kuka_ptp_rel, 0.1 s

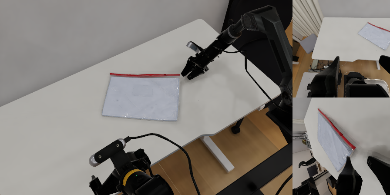R joints -9 147 -82 68 55 -56, 414 -207 47, 9 74 -66, -12 -65 -75, 47. L joints 4 1 -30 2 74 0, 83 325 348, 70 8 -71, 8 -100 -3, 100. Camera -210 408 1064, 49 -31 -81, -54 -84 0

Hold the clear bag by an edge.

R: PTP_REL {A1 0.57, A2 1.07, A3 -0.80, A4 1.09, A5 0.66, A6 -0.98}
R: GRIP(46.8)
